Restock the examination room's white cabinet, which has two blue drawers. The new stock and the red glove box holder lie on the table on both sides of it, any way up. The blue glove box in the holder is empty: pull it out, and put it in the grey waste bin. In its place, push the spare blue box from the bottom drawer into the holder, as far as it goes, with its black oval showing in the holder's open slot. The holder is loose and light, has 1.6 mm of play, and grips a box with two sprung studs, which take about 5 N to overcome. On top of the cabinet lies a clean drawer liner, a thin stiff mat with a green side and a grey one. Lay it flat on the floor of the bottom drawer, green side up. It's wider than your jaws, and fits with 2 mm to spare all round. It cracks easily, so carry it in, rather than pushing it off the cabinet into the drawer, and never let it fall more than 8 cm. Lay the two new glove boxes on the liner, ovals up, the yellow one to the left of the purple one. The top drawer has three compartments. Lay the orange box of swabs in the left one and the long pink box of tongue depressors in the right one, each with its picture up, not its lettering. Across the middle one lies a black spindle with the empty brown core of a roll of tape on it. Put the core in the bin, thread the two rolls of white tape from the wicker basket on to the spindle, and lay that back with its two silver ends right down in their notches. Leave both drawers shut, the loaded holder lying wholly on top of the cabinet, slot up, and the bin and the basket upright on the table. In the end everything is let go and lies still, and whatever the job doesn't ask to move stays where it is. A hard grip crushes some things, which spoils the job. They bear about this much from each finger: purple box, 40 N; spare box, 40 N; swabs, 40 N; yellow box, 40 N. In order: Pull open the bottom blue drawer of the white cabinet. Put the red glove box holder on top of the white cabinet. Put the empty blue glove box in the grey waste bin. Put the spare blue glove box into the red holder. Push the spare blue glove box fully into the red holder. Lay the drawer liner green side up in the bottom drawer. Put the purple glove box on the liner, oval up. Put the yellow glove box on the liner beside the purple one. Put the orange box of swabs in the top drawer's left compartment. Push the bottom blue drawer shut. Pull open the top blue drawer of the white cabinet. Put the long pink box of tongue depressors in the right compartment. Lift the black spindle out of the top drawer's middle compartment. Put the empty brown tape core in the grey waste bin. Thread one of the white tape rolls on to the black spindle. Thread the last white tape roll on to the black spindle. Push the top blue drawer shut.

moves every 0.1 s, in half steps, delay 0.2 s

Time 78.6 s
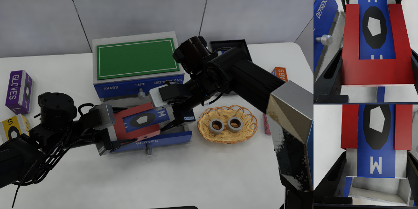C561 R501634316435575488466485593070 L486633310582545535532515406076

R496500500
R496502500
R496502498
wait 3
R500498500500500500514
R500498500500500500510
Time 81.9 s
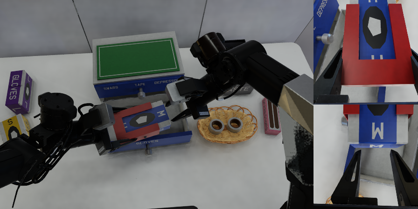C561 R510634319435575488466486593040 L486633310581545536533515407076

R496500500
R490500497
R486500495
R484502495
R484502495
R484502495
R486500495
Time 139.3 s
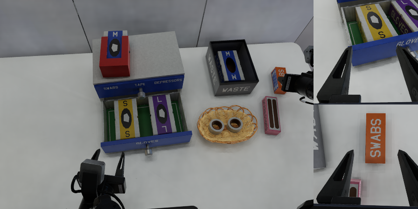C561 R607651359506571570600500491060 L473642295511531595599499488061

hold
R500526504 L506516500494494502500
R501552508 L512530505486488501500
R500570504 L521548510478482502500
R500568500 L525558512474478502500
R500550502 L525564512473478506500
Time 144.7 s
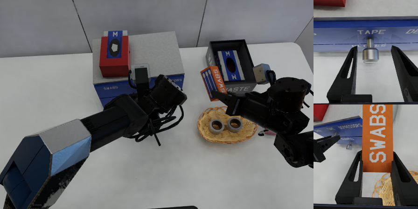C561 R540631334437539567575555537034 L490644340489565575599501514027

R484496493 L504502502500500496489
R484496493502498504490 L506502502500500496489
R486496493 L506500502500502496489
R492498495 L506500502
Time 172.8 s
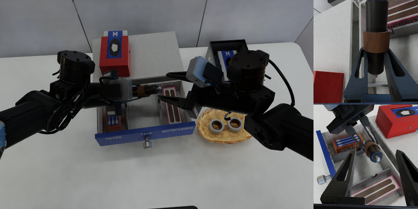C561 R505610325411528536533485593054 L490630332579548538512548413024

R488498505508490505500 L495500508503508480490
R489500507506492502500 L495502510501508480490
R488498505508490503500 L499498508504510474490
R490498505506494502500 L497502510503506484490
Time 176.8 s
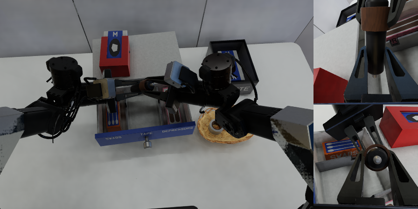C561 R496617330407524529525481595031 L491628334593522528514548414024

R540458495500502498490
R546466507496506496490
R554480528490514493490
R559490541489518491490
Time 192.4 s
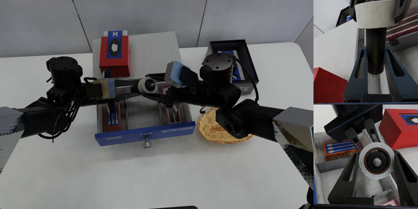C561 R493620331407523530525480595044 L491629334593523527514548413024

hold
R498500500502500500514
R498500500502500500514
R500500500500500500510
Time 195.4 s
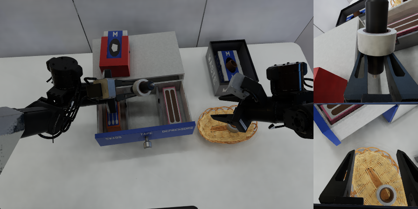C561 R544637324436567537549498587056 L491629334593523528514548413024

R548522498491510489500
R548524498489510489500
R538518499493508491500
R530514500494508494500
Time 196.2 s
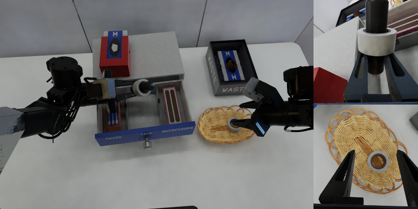C561 R557643323447577536556500583056 L491629334593523528514548413024

R516506501496504496500
R514506501
R514506499498502498500
R512506499498504498500
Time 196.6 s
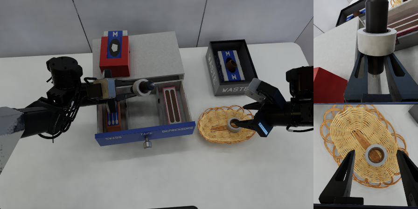C561 R560644323450579535557500582056 L491629334593523528514548413024

R508504501
R504502500
hold
hold
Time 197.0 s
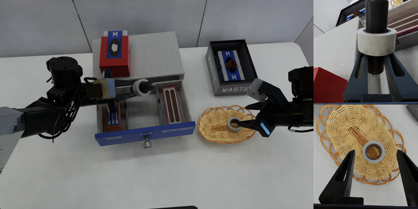C561 R561645323451580535558500581056 L491629334593523528514548413024

hold
R498522500
R496544502
R492564499
R492570499
R492560497
R494546498
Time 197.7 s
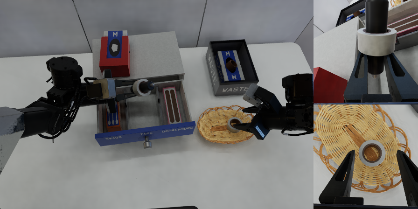C561 R561655324451579536559499581056 L491629334593523528514548413024

R494534500
R494530500
R496518498500498500476
R498508498500498500476
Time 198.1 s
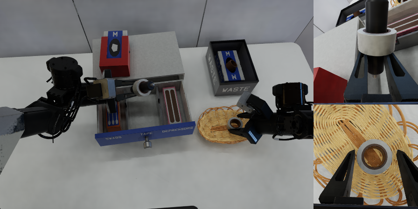C561 R560663324451580536559500581056 L491629334593523528514548413024

R498500500500500500487
R498500500500500500490
R498500500500500500490
R498500500500500500490
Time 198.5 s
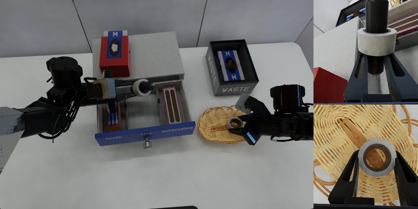C561 R560663324451580535559500581043 L491629334593523528514548413024

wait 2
R502472498
R504444496
R488416503508496505490
R469404508515492509490
R435408507521486518490
R407416509524480524490
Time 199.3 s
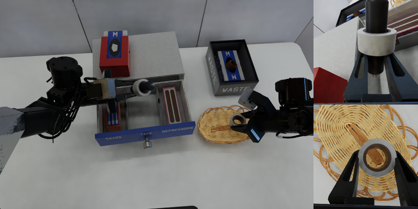C561 R556649323447577536557500582043 L491629334593523528514548413024

R397422506526476526490
R397422506526476526490
R397420506526478526490
R395420506526478526490
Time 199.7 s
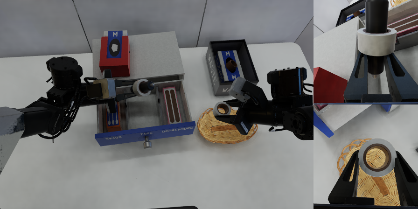C561 R539637325432562538546497588043 L491629334593523528514548413024

R396420502526476526490
R396422502526476528490
R399428505524478526490
R402432503522478524490
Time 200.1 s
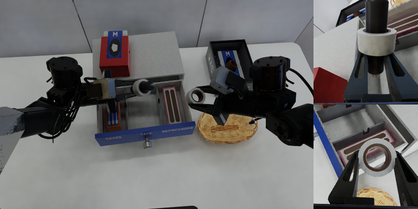C561 R519621326416541537535488593043 L491629334593523528514548413024

R422444502519482519490
R442458502515486515490
R468484502508492507490
R482500503
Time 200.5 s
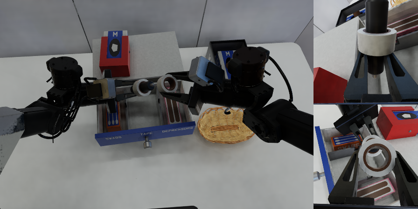C561 R503610327408524531526480594043 L491629334593523528514548413024

R490508505
R490508505
R490508505
R494504504
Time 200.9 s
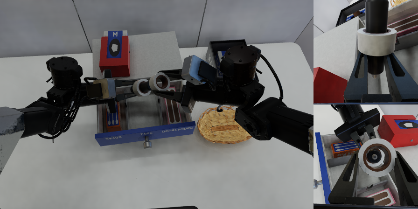C561 R500611328407523529525479595043 L491629334593523528514548413024

hold
hold
hold
R498508502500500502490
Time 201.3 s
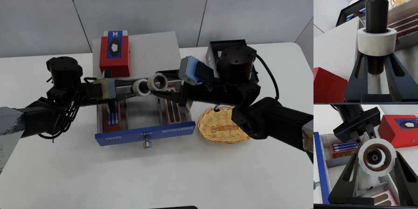C561 R500612328407523529525480595043 L491629334593523528514548413024

R496518506
R494524506500500502490
R494522504
R494516504
R494514504
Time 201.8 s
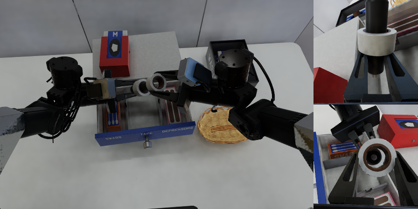C561 R499615329407521530525479594043 L491629334593523528514548413024

R492512503
R492512503
R490516505
R489518507
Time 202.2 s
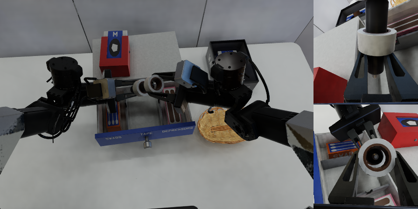C561 R497616330407521529525479594043 L491629334593523528514548413024

R492518505
R492514505
R492512505
R492514505
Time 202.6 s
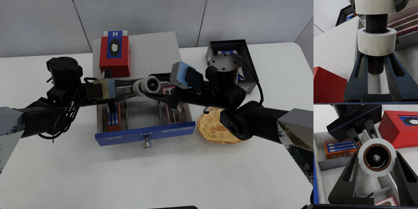C561 R495619331407521529525479595043 L491629334593523528514548413024

R492514505
R494510506
R496506504
hold
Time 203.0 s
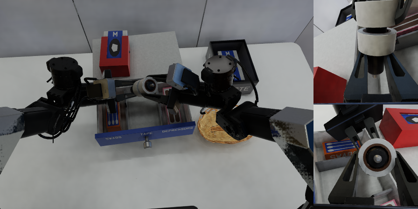C561 R494621331407521529525479595043 L491629334593523528514548413024

hold
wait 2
R500502502498500500515
R500502500498500500515
R500500500500500500510
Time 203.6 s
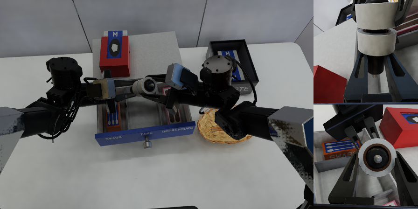C561 R493621332407521529525480595047 L490629334593523528514548413024

hold
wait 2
R515480491
R529462482
R540452473500506502500 L500500500499496508490
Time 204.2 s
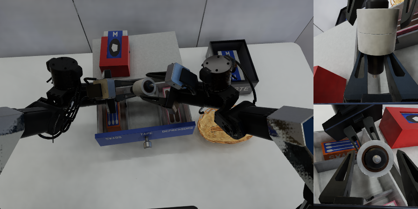C561 R494620331407523529525481595057 L491629334593523528514548413024

R544458469500516502500 L498500498499492516490
R539490463496526502500 L498494496498488524490
R533510458492532503500 L498490494498486528490
R528520452492530503500 L501488492498486530490
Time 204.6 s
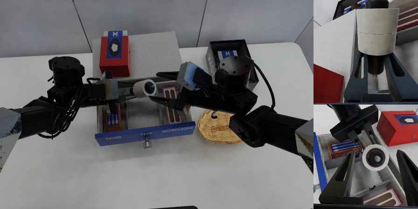C561 R503615326412522543540483590057 L490631334587537533514547413024

R528518452492530501500 L501488492498486532490
R526516454492530501500 L501490492498486532490
R524514454494530504500 L503490492498486532490
R523516456494528504500 L503492492496486532490
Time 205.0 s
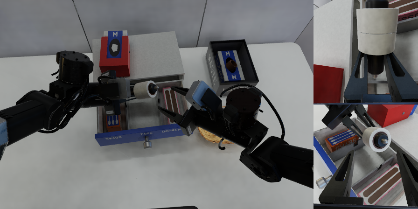C561 R509619319425524562561490578057 L489631333571557541513547413024

R521516455494526502500 L503492492496486530490
R521514457494526502500 L502496494498486532490
R519514457492524503500 L503500492496486532490
R519516459492524501500 L505502492494486532490
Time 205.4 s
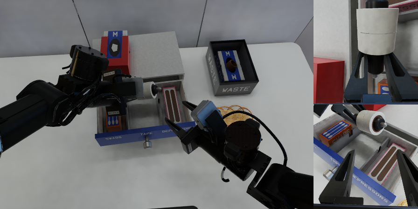C561 R514622312440526576578495563057 L488630332551572547511548413024

R517514465494520502500 L502502496496486530490
R508510475496510500500 L504504498497492518490
R507508481498510500500 L504506498497494516490
R509506483498512502500 L498506500497492518490
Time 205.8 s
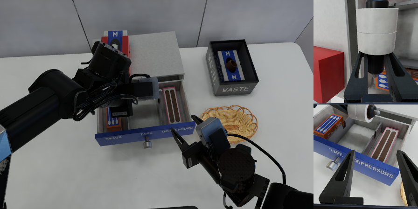C561 R517624307450529582585498553057 L488630330535580548510548413024

R507508482496508500500 L502502498497492514490
R507506484496508500500 L502504498497492514490
R505502490 L502504500497496508490
R503500490500504502500 L502506500498498506490
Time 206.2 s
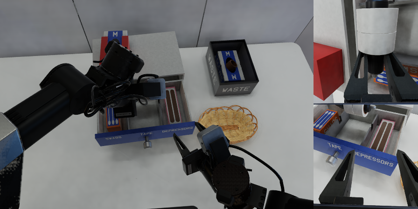C561 R519626304458531585589499545057 L487630330523584549510547413024

R507502490500508502500 L498504500497496510490
R507504488498508500500 L500502500499494512490
R503502492 L502504502500496506490
R500498496 L502506502
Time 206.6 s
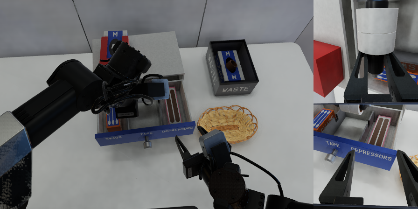C561 R520627302462531587592500540057 L488630330517586548510547412024

R500496498 L498504502
hold
hold
hold
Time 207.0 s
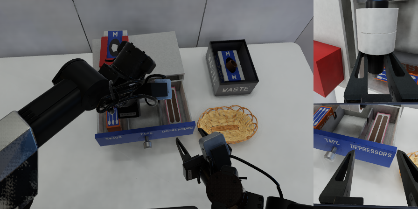C561 R520627302462531587592500540057 L488630330517586548510547412024

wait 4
L496518500500500504490
L494536498500500506490
L492542495498500506490
L494536496498500506490
L498524498
L500522498
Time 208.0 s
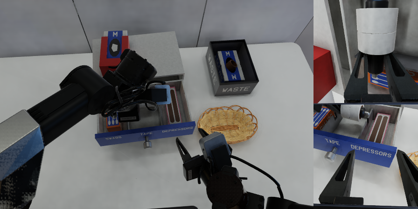C561 R520627302462531587592500540057 L487638330513587547509546412024

L502520498502502498490
L502518496
L502518498500500494490
L504516500501500490490
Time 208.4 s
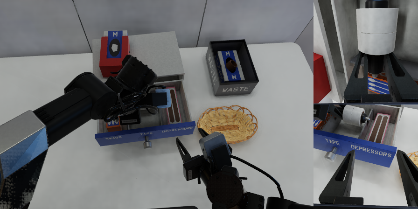C561 R520627302462531587592500540057 L487641330514586548509547412024

L502510498501500488490
L500508500503500488490
L500506500503500492490
L498502498
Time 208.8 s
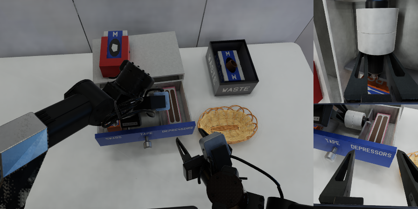C561 R520627302462531587592500540057 L488644330520585549512548413024

L498502498498502498514
L500502500498502500514
L498502500500500500509
hold
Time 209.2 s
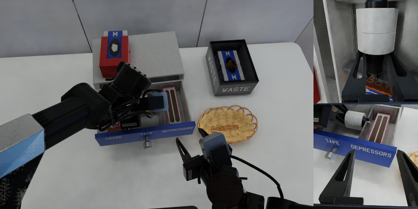C561 R520627302462531587592500540057 L488644330522584549513548413035

hold
hold
L498486498
L496472494
